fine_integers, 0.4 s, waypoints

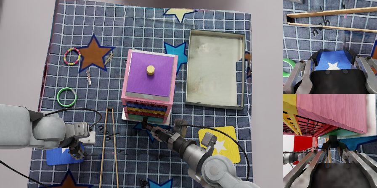R 335 -3 57, 48 72 -50, -5 -55 -83, 27. L 268 208 9, 1 -14 -99, -99 -13 1, 69. Camera 137 3 1155, 27 1 -96, 4 -100 0
33458,-342,5703,-21103,3442,-5170,2706,26843,20774,929,22914,-20031,1516,6880

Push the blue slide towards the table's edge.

33384,-311,5685,-21097,3448,-5162,0,26642,24784,1012,23134,-19839,1589,7016
